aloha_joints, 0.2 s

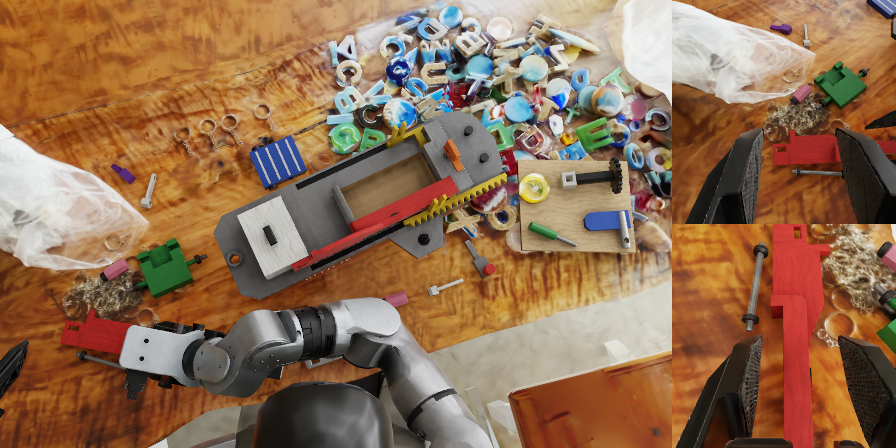R joints -82 18 51 5 91 63 -47, 124 243 50, 12 75 -65, 99 -16 0, 41. L joints 83 64 123 -7 -55 63 -79, 124 354 205, 72 -13 -68, -20 -98 -2, 39. Camera 117 -2 846, 23 1 -97, 4 -100 0
[1.446, 1.110, 2.154, -0.125, -0.966, 1.095, -1.370, 0.47, -1.436, 0.323, 0.884, 0.090, 1.593, 1.103, -0.825, 0.50]

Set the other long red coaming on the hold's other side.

[1.446, 1.110, 2.154, -0.125, -0.966, 1.095, -1.370, 0.47, -1.431, 0.333, 0.918, 0.123, 1.531, 1.072, -0.766, 0.52]
